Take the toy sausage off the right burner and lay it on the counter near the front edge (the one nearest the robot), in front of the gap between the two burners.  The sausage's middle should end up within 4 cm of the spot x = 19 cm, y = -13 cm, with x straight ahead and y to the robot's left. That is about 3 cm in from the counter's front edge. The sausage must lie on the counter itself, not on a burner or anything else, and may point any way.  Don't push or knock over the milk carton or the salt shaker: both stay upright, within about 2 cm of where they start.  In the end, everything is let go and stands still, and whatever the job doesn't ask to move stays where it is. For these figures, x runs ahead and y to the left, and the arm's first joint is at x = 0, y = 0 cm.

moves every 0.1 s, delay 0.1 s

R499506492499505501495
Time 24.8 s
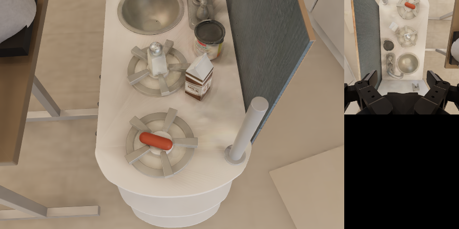C563 R500537359500600501400500493085e382452351

R499512485499510502495
R497525470497519503491
R496536458496527505494
R495549447495534507490
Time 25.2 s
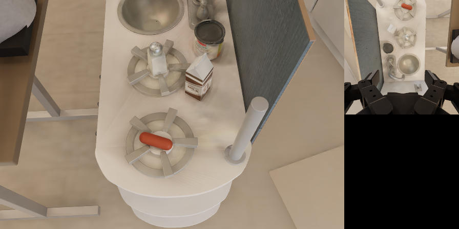C563 R499539355499600501400499503076e383452353

R494557442494538508493
R494563440494541509490
R494565441493542510494
R494567443493543510490
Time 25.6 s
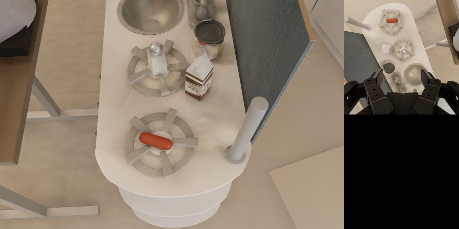C563 R498550341494600498406495535066e389449357

R495569445494543510494
R496571448494543510490
R496573450494542510494
R497575452494542510490
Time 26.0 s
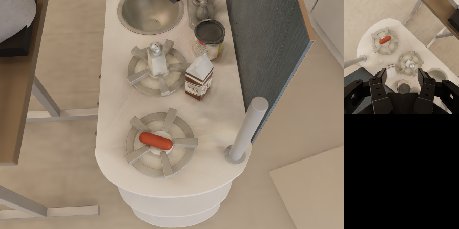C563 R495570324485599497434492575052e410445356

R499576454494542511494
R500579456494543511490
R501582459494543511494
R501581464495540510500
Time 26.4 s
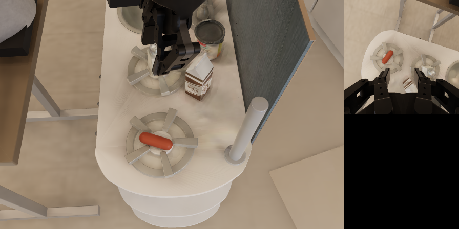C563 R493590312477597501472493596040e432446347

R501579469495537510500
R502571477496532508500
R503564483496529507500
R504552490497524506500
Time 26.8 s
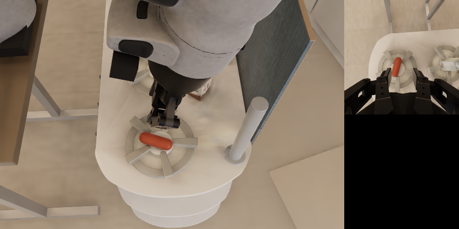C563 R492609304470595506508497600038e453454335

R504543493498520505500
R504531496498514503500
R503523497499510502500
R502516498499507501500
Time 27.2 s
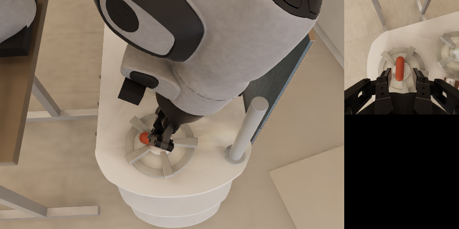C563 R493620302468594509525499597038e463461330

R501511499500505501500
R501508499500504501500
R500507499500503501500
R500506499
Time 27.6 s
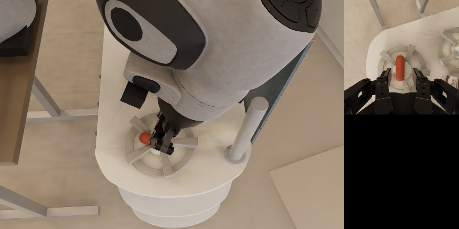C563 R493622302468594509528500596038e465462329

R500507500
R500506500
R500505500
R500503500
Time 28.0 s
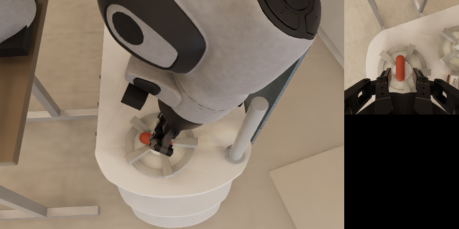C563 R493623302467594510530500595038e465463329

hold
hold
hold
hold
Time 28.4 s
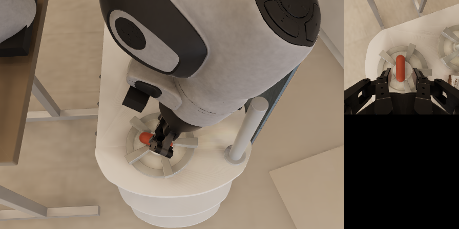C563 R493624302467594510530500595038e466464329

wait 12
R496506500500502500500
R491513500500504500500
R490523500500505500500
R491531500500505500500
R494533499500503500500
R497532499
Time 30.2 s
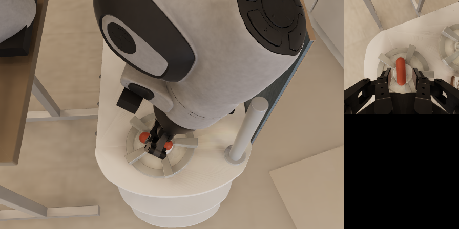C563 R491627302468594511534500594038e468466328

R499526498
R502521497
R504516496
R504513497
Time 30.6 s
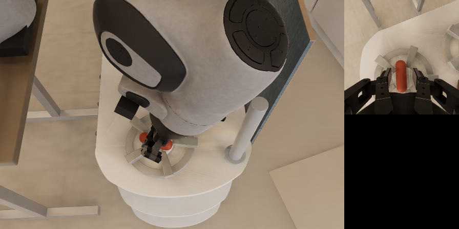C563 R490632303467594511535501594038e471469327

R504511497
R503511497
R503511498
R503511498
R502510498
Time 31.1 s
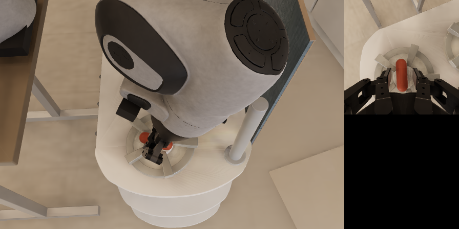C563 R490633302467594511535501594038e472470326

R502508499
R502504500
R502501501
R502499501500500500462
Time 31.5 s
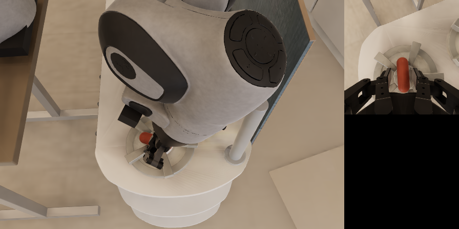C563 R490635302467594512536501593038e473472324

R501497501500500500462
R500497501500500500465
R499498502500500500474
R498497501500500500480
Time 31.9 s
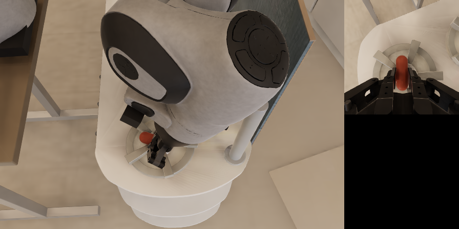C563 R491635302468594512536500593020e473472324

R498497501500500500481
R498497501500500500481
R498497501
R498497501
R498497501
R498497501
R498492501
R498487501
R496477503
R494467504
R487465510
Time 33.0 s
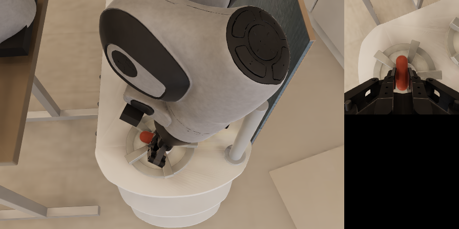C563 R491634302468594512536500593019e472471325

R482466516
R477475520
R474483523
R477490520
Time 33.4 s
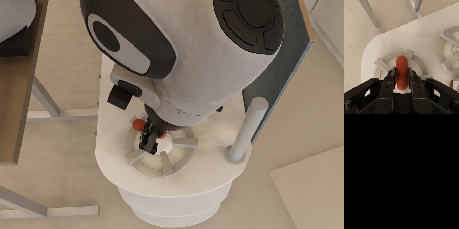C563 R489627304469594513536499593019e467465327

R481494516
R488496510
R492497506
R496497503
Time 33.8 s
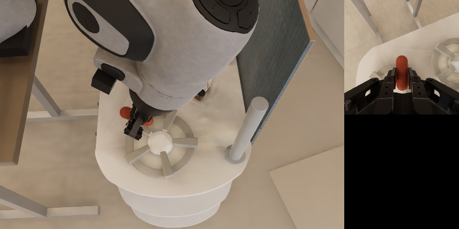C563 R483626310468594513536499593019e464462329

R498496501
R499496500
R499496500
R499496500
R499496500
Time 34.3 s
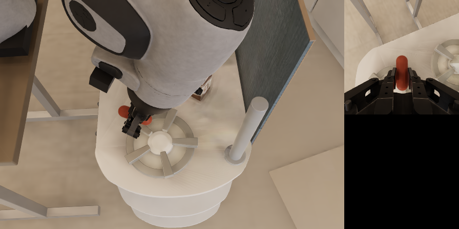C563 R482626311468594513536499593019e464462330

R499497500
R499498500
hold
hold
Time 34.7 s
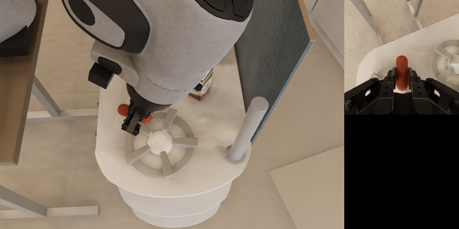C563 R482625311468594512536500593019e464461331

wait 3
R496501503500498500490
R493501508500496500490
R484502516500493500490
R478502524500490500490
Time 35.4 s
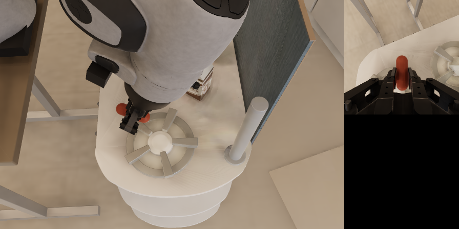C563 R481625312468594512534500594019e464461332

R474505528500488500490
R472508530500488500490
R478515524500489500490
R483521517500491500490
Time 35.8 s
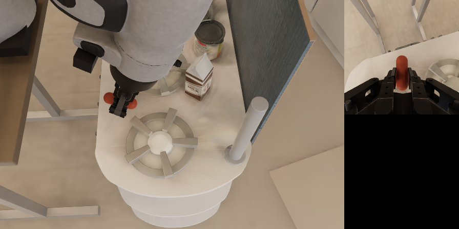C563 R474627320467594508524500597019e465461334

R490526508500494500490
R494529502500497501490
R497528499
R499526498
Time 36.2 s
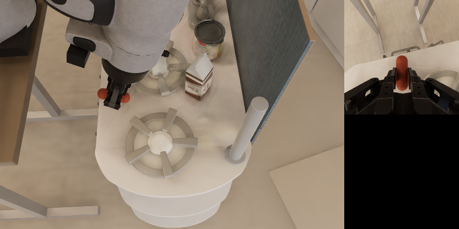C563 R470631324467594506519500598019e469464335

R502522497
R503519497
R503515498
R503513499
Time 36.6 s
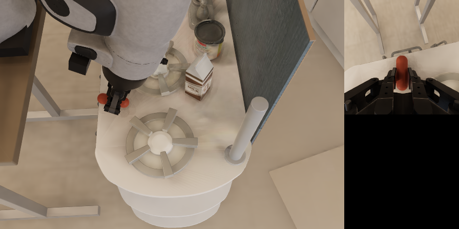C563 R470635323467594506519500598019e472467334

R503511499
R503510499
R503510499
R503509500
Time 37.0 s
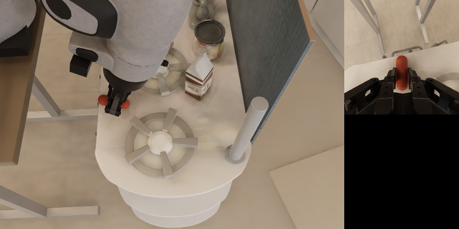C563 R470636323467594506519501598019e473469333

R502509500500499501517
R501507501500499500517
R501504501500500500517
R501501501500500500510
